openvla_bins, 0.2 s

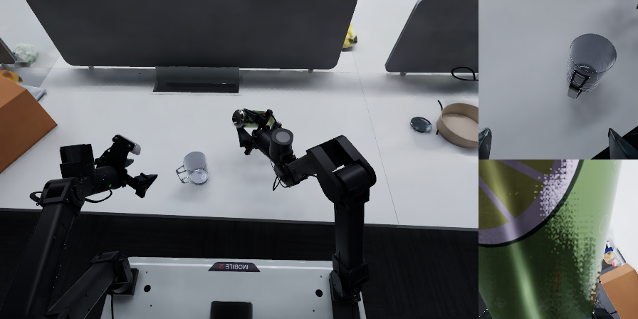R 11 -130 899, -60 -66 45, -40 73 55, 58. L -269 27 771, 44 -17 88, 84 44 -33, 88. Camera 833, -3 -55 -83

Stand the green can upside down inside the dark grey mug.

112 126 103 115 109 139 134 128 128 128 128 128 128 255
